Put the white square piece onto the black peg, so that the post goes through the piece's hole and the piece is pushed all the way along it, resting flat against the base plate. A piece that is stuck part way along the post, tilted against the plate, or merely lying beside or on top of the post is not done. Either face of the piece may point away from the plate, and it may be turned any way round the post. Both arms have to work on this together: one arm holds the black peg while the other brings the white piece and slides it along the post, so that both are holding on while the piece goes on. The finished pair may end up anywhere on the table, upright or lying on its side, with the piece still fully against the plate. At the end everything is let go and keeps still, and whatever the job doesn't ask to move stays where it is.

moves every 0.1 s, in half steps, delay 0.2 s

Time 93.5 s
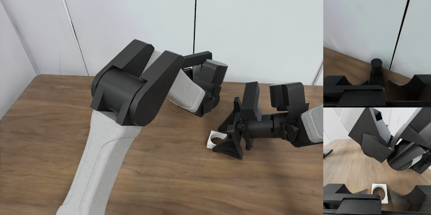C544 R529632357414539532534499594069 L511631412472530591596500529065

R507512502495506497500 L491512505
R507510502496506498500 L493510504
R507510502496506498500 L493510504
R507510502497506497500 L493510504
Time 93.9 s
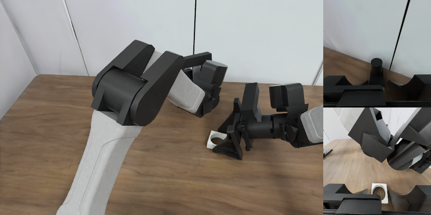C544 R529633357414539532534499594068 L511632412472530591596500529065

R506508501497504497500 L496510501
R506506501 L499508498
R503506497 L502506496
R503504497 L502502496
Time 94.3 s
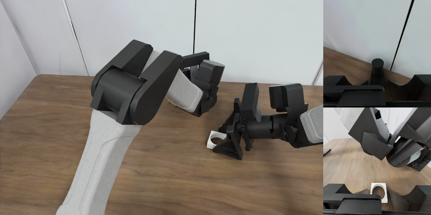C544 R529633358414540533536499593068 L510633413473531591596499529065

R502504496
R502504496
R502502496
R502502496
R502502496
R502502496
R502502496
R501502494
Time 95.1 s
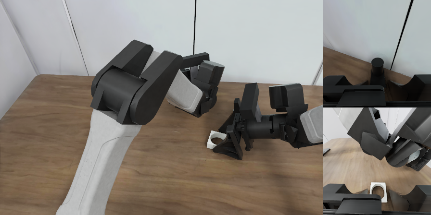C544 R529633358415541533536499593068 L510633413473531591596500528065

R499502496
hold
hold
hold
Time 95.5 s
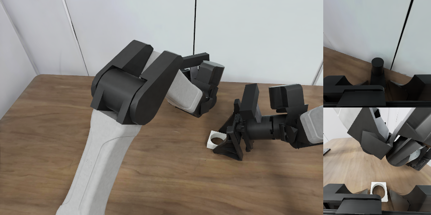C544 R530634357415541533536500593068 L510633413473531591596500528065

hold
R500498500500500500460 L498500501500500500460
R500498500500500500460 L498500501500500500460
R500498500500500500460 L500500500500500500460
R501498502500500500460 L500500500500500500460
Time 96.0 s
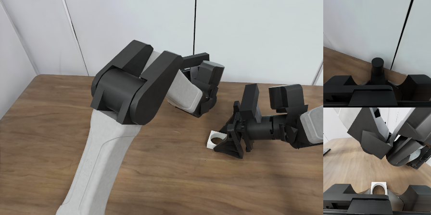C544 R530634357415541533536500593050 L510633413473531591596500528046

R501498502500500500460 L500500500500500500460
R500498500500500500460 L500500500500500500460
hold
hold
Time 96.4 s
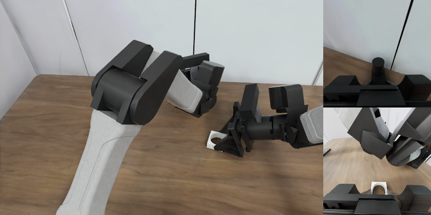C544 R530634357415541533536501593045 L510633413473531591596500528041

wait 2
R498490501 L491486486500504500490
R496480501501500502490 L484474472500506500490
R491464502504498505490 L472468448498522501490
R487450506508496506490 L471460436498536501490
R479438509512496508490 L471456433502548499490
R472430510515494509490 L474452441505552496490
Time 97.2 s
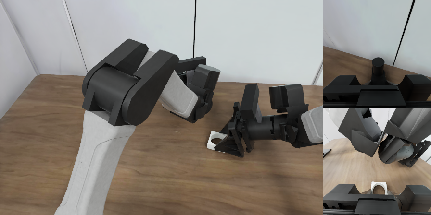C544 R530633356415542532536502593045 L506633406477533592597502524041

R465428511516492510490 L481452446509556492490
R461430512516492513490 L487452446511558491490
R457432514516492513490 L492454447514560491490
R454432517517492512490 L494454445514560491490
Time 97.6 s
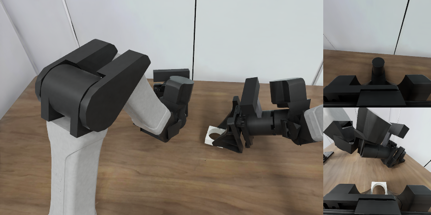C544 R527627356414539532535499594045 L497633392497537593600504502041

R450428521521492513490 L494458443514560491490
R446422526524492514490 L493458441514562491490
R448426528526494515490 L494462440514562491490
R446428529526494515490 L495466437514564491490
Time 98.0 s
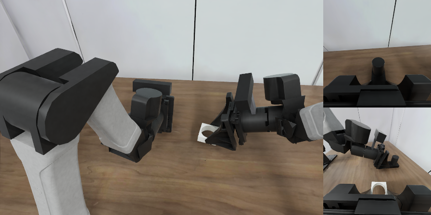C544 R522623355411536530532500595045 L490633381521539590597502477041

R446432529524496514490 L497472437515564493490
R448440528523496512490 L500478440513560494490
R456448529522498511490 L509478454513552494490
R460458528519500510490 L510478458512544495490
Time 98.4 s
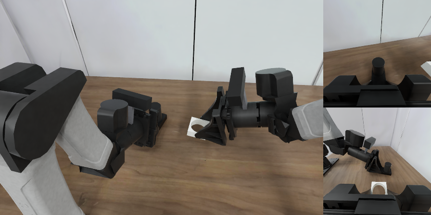C544 R515618356409530528528496596045 L484633370543538582589499454041

R463466528518500509490 L508478462510536497490
R463470528516500510490 L505478465510530497490
R469474525515500509490 L505480478509522498490
R471474524515500509490 L507488486506516498490
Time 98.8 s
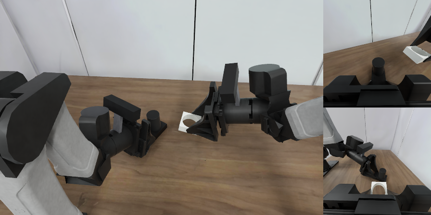C544 R510615357408526528526492596045 L482633363557535574579498439041

R471474524515500509490 L508494494504512499490
R469474525515500509490 L506498498503508497490
R472476523514500507490 L504500502503504497490
R479476522512502505490 L503502503
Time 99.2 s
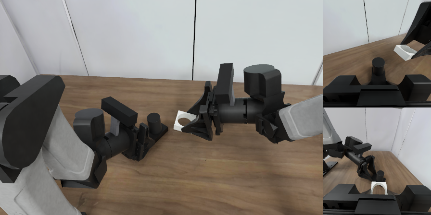C544 R507614358407524527526491596045 L483632361562534570575499434041

R484476521512502505490 L502500506506502498490
R485478520512502505490 L501504504
R487478519512502505490 L501506502
R487478519511500507490 L499506498
